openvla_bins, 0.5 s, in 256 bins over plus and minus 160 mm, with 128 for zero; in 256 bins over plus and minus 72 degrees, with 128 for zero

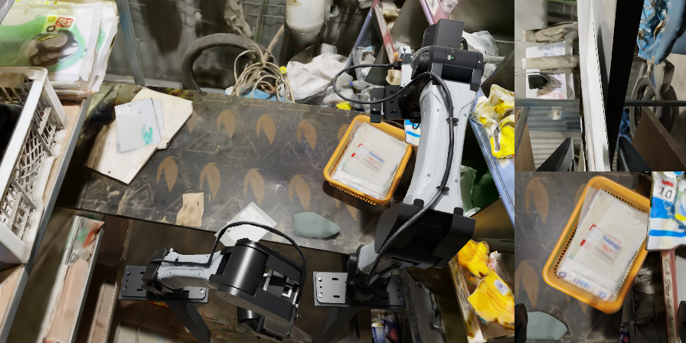R 296 -120 765, 5 11 99, 100 2 -5, 98. L -27 190 922, -7 -74 67, 4 67 74, 29. Camera 883, -1 -56 -83

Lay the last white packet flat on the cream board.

128 128 128 128 128 128 255 130 85 90 123 119 140 0
